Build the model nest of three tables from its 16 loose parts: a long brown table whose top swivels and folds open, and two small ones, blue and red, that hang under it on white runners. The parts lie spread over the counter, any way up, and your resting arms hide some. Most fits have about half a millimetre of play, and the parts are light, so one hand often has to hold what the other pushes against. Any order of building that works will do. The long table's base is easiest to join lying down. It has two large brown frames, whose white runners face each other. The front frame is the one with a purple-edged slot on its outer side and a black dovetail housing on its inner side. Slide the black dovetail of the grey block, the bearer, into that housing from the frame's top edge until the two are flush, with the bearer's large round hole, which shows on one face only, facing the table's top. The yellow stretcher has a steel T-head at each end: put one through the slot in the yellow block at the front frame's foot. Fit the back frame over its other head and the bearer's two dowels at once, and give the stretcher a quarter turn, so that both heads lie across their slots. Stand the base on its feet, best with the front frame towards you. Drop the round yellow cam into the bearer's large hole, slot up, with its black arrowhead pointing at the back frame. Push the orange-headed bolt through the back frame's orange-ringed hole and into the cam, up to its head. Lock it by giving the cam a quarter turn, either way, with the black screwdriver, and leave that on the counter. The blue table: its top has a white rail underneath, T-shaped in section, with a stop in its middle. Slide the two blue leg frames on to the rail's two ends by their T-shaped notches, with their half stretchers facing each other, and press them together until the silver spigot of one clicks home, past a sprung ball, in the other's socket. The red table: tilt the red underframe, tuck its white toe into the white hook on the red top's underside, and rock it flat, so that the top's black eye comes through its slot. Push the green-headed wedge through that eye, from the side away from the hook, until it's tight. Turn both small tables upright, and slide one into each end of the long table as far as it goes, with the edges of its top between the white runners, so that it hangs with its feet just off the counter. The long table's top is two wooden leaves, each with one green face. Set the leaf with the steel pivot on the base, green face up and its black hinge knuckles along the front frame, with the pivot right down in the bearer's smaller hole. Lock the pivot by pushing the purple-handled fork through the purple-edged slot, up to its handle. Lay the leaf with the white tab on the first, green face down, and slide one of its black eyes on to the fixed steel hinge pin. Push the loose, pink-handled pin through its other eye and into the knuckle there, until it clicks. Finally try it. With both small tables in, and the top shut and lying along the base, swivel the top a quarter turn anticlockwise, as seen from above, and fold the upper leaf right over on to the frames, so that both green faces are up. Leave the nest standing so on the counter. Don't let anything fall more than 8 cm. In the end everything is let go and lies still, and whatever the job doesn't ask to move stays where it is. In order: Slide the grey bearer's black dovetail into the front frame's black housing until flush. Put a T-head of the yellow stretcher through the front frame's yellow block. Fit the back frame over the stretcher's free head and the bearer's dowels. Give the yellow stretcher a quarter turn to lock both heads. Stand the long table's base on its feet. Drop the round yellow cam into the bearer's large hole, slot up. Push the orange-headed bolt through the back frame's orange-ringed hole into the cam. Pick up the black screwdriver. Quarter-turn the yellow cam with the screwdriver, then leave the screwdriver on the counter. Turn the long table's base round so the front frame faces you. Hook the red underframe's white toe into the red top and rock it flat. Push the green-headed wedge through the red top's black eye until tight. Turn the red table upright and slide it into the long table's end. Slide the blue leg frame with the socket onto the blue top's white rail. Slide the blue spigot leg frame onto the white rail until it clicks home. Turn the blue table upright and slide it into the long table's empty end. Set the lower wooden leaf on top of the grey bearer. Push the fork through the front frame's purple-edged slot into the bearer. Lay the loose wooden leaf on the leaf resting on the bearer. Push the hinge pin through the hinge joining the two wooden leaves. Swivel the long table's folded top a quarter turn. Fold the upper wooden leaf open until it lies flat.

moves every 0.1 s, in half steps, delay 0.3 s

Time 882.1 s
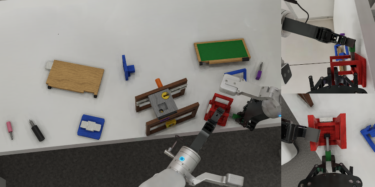C567 R575759336468594512535500594011e626656265 L561747339560500580500600500006e480691248

R496500502
R496500502
R492500503
R488500505
R486500505
R486500505
R488500505
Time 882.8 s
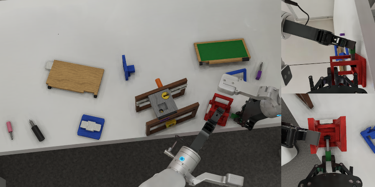C567 R574759337468594512535500594011e625656266 L561747339560500580500600500006e480691248

R486502505
R486500505
R486500505
R490500503
R492500501
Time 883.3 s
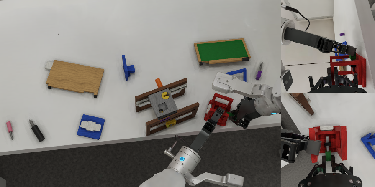C567 R571759338469594512535500594011e623656267 L560747339560500580500600500006e480691248

R500500500
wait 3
R498500502 L504500498
R496500502 L506500497
R494500502 L508500497
R492500503 L510500495
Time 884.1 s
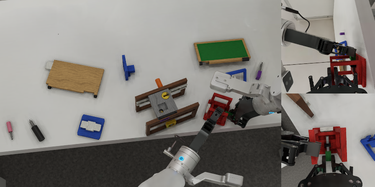C567 R570759338469594512535500594011e622657267 L560747339559500580500600500006e479691248

R492500503 L512500495
R490500501 L515500493
R488500501 L517500491
R488500501 L517500489
R488500501 L517500489
R488500501 L517500489
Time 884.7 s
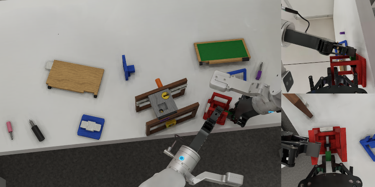C567 R570759339469594512536500593011e622657268 L560747340559500581500600500006e480691248

R488500499 L519500490
R488500499 L519500490
R490500499 L519500490
R490500499 L517500487
R488500499 L517500487
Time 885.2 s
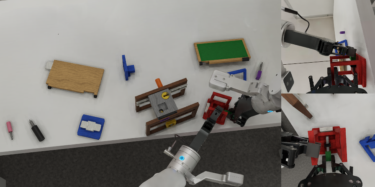C567 R569759339469594512536500593011e621657268 L560747340558500581500600500006e480691248

R488500499 L519500488
R494500500 L510500495500502500496
R500500500500500500490 L500500500500500500496
R498500500500500500514
R498500500500500500511
R498500500500500500508
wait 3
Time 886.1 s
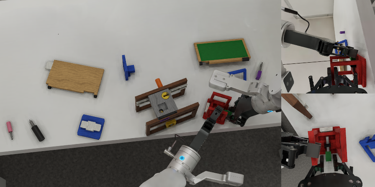C567 R569759339469594512536500593020e621657268 L560747340558500581500600500006e480691248

R502492498
R504484496
R510478499
R512476499
R510478499
R508482499
R508484499
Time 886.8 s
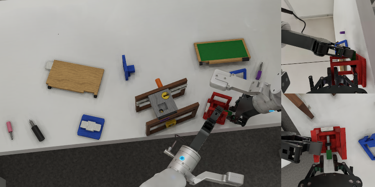C567 R570757339469594512535499593021e623655267 L560747340558500581500600500006e480691248

R508486499
R508486499
R508488499
R506492500 Le499508492
R504498500 Le499508492
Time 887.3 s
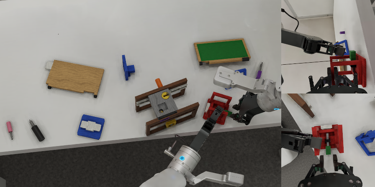C567 R571752338469594512536499593021e625653266 L560747340558500581500600500006e480691248

L496502504
L496500504
L498500504
hold
hold
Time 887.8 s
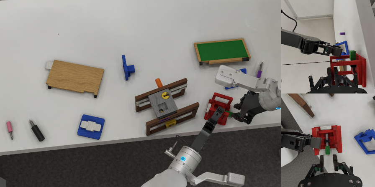C567 R571751338469594513536499593021e626652266 L561747340558500581500600500006e480692247

hold
hold
hold
hold
hold
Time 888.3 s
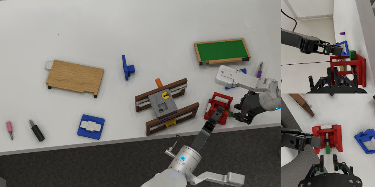C567 R572751338469594512536499593021e626652266 L560747340558500581500600500006e480692247

L498500500500500500516
L500500500500500500516
L500500498500500500513
L504494498
L504496498
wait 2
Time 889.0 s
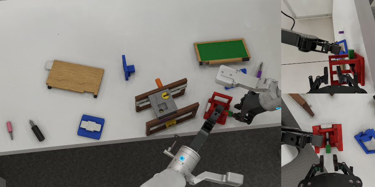C567 R572751338469594512536499593021e626652266 L560748340558501581499600500020e480692247

L498496494
L493496485
L474498470
L464500455
R494454503500500500540 L460464471490498495500
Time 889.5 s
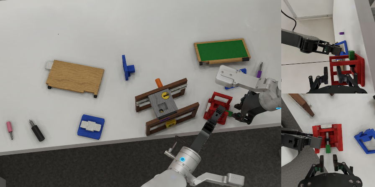C567 R572751338469594512536499593021e626652266 L560747339558500581500600500020e478692247

R488408505500498500540 L463426491481494488500
R464428523502496502534 L461418507475490482500
R445476534502494502516 L463442507471490482500
R456502519500494502506 L468460503471490482500
R479502506 L467466505474488480500e457494482
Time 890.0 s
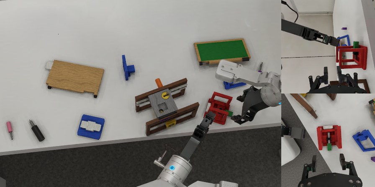C567 R570742338469594511535500594056e627648266 L551739333556506583505599490020e459688248

L468474503472486480500e464502479
L466482503470484479500
L470484502472484480500
L470486502473484482500
L470490502473484482500
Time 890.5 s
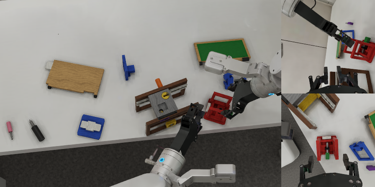C567 R564740342468594511533500595067e622647269 L543730334548519585525591466020e447684245

L470490502474482480500
L472492502474480480500
L472494500476480480500
L472494500476480480500
L470496502475478482500
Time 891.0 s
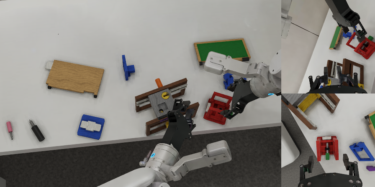C567 R564741342468594511532500595067e622648269 L535727335540533586546573450020e442685242

L470496504477478482500
L472498502478478480500
L474498502478476480500
L474498502478476480500
L476498500480474480500
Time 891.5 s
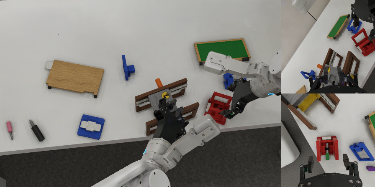C567 R564741342468594511532500595067e622648269 L528727335530546583567552447020e442688238

L474500502479474482500
L476504500479474482500
L472502502481472482500
L472508500481472482500
L472508500481472482500
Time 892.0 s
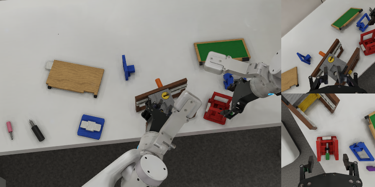C567 R564741342468594511532500595067e622648269 L520727336520558579586529457020e446693234

L470510500481470482500
L472510502483472483500
L484510501489482489500
L488510499493488493500
L488512499494490496500e494496505
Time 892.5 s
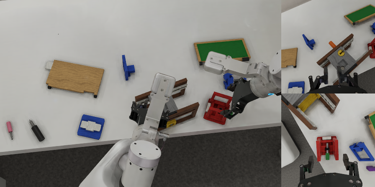C567 R564741342468594511532500595067e622648269 L512728336510569572597510478020e454699231

L486512499494490496500e487492507
L482508503496492498500
L486508501496492498500
L484508501496490498500
L492508499494492496500
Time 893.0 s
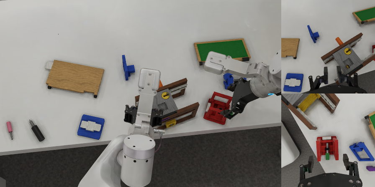C567 R564741342468594511532500595067e622648269 L509730336506573569599503488020e456700231

L496506500496496496500e494496505
Le490494505
L496500502
hold
hold
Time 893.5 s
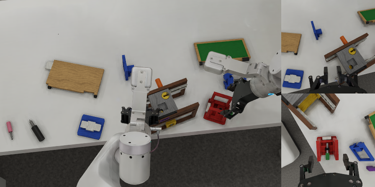C567 R564741342468594511532500595067e622648269 L506732336504575567600499494020e457701231

hold
R498514500
R494524502
R494526500498502498500
R494520500
R496516500
R496516502
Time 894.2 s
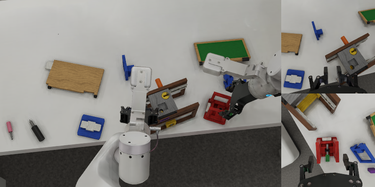C567 R563743342468594511532500595067e621649270 L506732336504574567600500494020e456700232

R496516502
R496514500
R498512500
R498510500
R498506500500502500460
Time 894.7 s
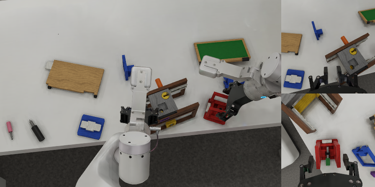C567 R562747342469594510533501594067e618651270 L506732336504575567600500494020e456700232

R500502500500500500460
R500500500500500500460
R500500500500500500460
R500500500500500500460
R500500500500500500460
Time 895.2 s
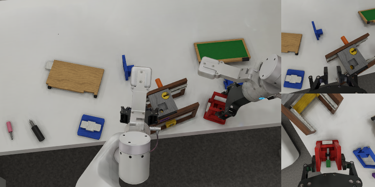C567 R561749343468594511533501594053e618652271 L506732336504575567600500494020e456700232

hold
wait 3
R500470496 L502496496503504492540
R498440494500502500490 L506490495505508482540
R498422500 L505490492506510478538
R498448502 L498494494503504486519
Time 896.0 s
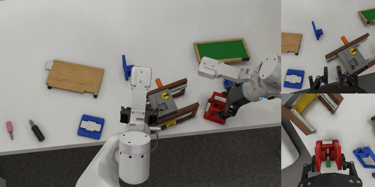C567 R561748342469594510533501594053e618652270 L506731336505574567600499494026e456700231

R496448502506506504490 L498494494503504486508
R494436496506512504490 L509490493504510480500
R494420498505512506490 L501490492504510478500
R494448500504506504490 L498494496503504486500
R494450498507514507490 L500494494503506486500
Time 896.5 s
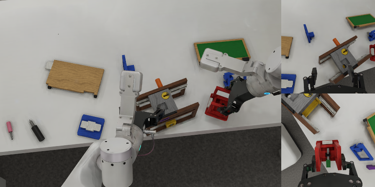C567 R561734341468594513537500593053e624646268 L508729335522569569598483486070e449699227

R491438491509522511490 L509486491504512476500
R493440491507520511490 L498490494502510480500
R493446491509522511490 L501490492502510476500
R489444487511528515490 L507484491503514468500
R489450485510530519490 L503486488501516468500
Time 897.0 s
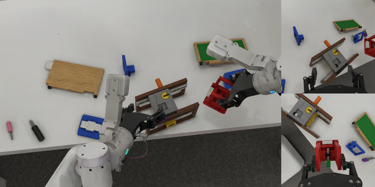C567 R558719340465591523549497587053e632643263 L510726333539562568592467477070e442698222

R491460485510528519490 L503486490498518470500
R491468483510528521490 L503486490498518470500
R489470485512528523490 L501482492498518470500
R491476485510526523490e527508468 L503482492496520470500
R489476485510526523490e522504472 L505482492496520470500
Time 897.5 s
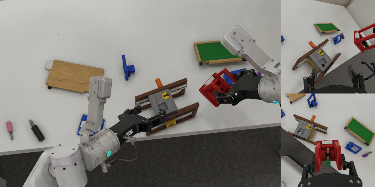C567 R555706338460582541570498571053e640648255 L513722330565546560574443464070e436695220

R493478487510524523490 L507484491496520472500
R489482485508522527490 L507484491494522471500
R491486487508524527490 L511482491492524471500
R491488485510522527490 L511484493494524473500
R489490483510520529490 L511482491494526475500
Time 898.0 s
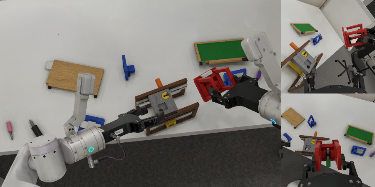C567 R552698335456567559585510552053e645651248 L514717327586526545547425454070e435692223

R491492485508520529490 L511484491492526475500
R489494485508518531490 L508490499495516486500
R489496487508518531490 L506498502
R489500485508516531490
R487500483507514533490 L502500496
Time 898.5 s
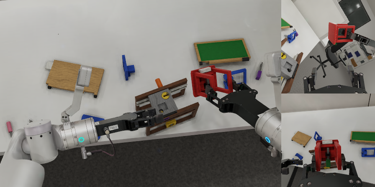C567 R549694332453549574588529536053e648655242 L516713325597507524518414452070e439689234

R485504483507512533490 L502500498
R485506483507512533490 L504500498
R483508483507510535490
R483510483507508535490
R487512485507508535490
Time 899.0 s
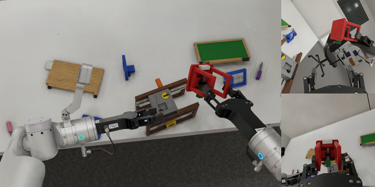C567 R547692330454528584581552527053e648661239 L516713325597506522516414452070e440688236

R487512485507506535490
R487516485507504535490
R487516485507504535490
R487520485507502535490
R487520487509502537490
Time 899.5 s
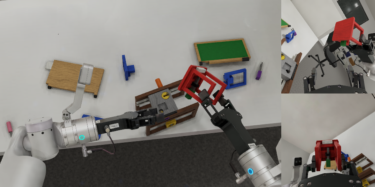C567 R543692327455505589562574528053e644671238 L516713325597506522516414452070e440688236

R489522489509502537490
R487524487509500535490
R489526487509498535490
R489528487509496535490e454566452
R487534485509494535490e446566449
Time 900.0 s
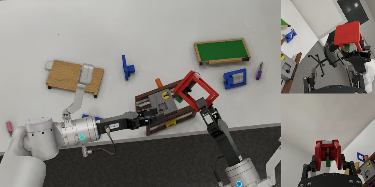C567 R540696324458482589535587535053e637684234 L517713325597506522516414452070e440688236

R489542485507494535490
R487550485507494535490
R487554487509494533490
R493538491505496518490
R494532498501498510490
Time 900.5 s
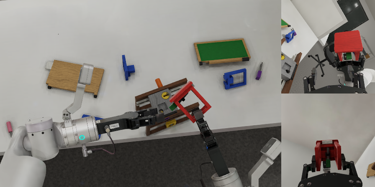C567 R537702320462460583504589545053e625698225 L517713325597506522516414452070e440688236

R498528498503498508490
R496532496502498506490
R496526496502498504490
R498520498502500504490
R498516500502500504490e475510490
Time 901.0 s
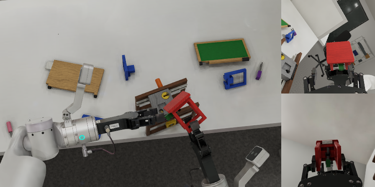C567 R535712318465451580489587548053e614705222 L517713325597506522516414452070e440688236

R498514500e477510488
R500516498502500504490
R500514496
R500512498502500504490
R500506500
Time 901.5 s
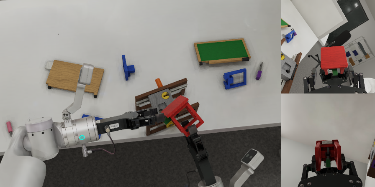C567 R534716318466449579486586550053e608707220 L517713325597506522516414452070e440688236

hold
R502496502
R502496502
R502496502
hold
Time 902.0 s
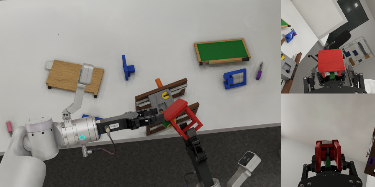C567 R533719317467448579484585550053e606708220 L517713325597506522516414452070e440689236

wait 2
L514500503
L524502506
L524502506
L520502506
L518502505
L516500505
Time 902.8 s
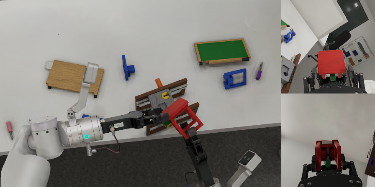C567 R534718317467447578484585550053e606708220 L520713325597506522516414452070e441689236

L514502505
L514502505
L512502503
L510500503
L506500502502498502460
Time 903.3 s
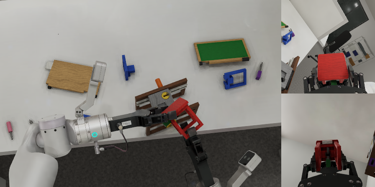C567 R534718317467447578484585550053e606708220 L524713326597506522516414452070e444690238

L502500502502500502460
L498502500500500500460
L498502502500498500460
L498502502500498500460
hold
